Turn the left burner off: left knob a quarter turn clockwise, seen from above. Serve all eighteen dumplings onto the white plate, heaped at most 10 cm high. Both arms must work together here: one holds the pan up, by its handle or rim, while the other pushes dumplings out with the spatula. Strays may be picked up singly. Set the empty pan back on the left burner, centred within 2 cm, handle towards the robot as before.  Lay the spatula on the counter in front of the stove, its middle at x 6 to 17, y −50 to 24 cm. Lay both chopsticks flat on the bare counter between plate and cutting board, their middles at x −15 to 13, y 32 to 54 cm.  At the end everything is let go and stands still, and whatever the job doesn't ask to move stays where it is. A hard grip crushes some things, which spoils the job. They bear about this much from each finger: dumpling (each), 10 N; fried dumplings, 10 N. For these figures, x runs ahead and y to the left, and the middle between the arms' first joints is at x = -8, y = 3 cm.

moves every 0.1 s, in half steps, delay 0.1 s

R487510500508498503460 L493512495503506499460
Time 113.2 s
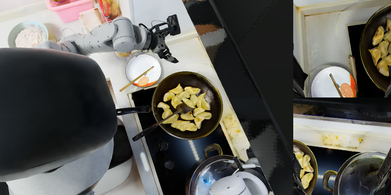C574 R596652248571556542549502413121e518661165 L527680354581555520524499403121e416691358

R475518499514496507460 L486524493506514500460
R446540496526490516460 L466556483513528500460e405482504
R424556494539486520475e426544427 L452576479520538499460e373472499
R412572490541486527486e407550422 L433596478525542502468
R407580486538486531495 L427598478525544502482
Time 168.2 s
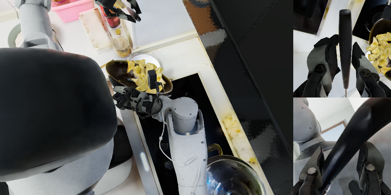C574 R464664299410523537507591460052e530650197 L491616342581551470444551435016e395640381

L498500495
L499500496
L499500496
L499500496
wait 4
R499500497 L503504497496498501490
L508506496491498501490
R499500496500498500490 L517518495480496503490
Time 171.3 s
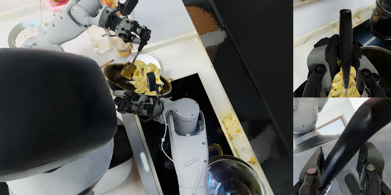C574 R464665295408523532509591460052e530649196 L498660348591514462464486408016e378684347

R501498498497500501490 L506510466523514495490
L504508459523520495490
R499496497 L502508471517520493490
R498494495 L500506483513518492490
R498492495497498501490 L505504510507508492490
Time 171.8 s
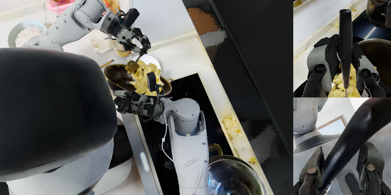C574 R465665295408523532509591460052e530649196 L499662340586516452450504413016e381685349

R494490494 L508502531503500492490
R492488493497498503490 L510500548501490492490
R492486493 L511500557501482492490
R490486492 L507488547500484494490
R492488493 L501476532499488496490
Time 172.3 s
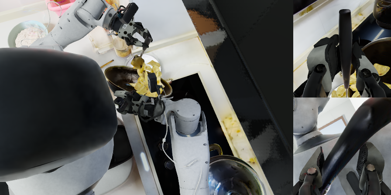C574 R465664294408523532508590457052e530649195 L501661348589510455454510411016e383688348

R492490493499498502490 L495454509501492498490e487478519
R495494496 L490436486e483466530
R495496496 L491460484
R496496499 L490464486506500502490
R496496499 L487450483505500504490
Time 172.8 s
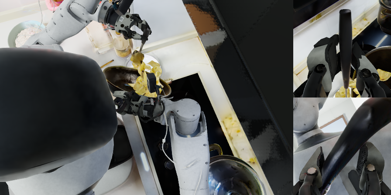C574 R464663293408522531507590457052e530648195 L499650348591509460459510409016e382683352

R496498499 L479442482517504506490
L475452493526506509490
L474452501534508512490
L472454507536508513490
L472454507536508513490
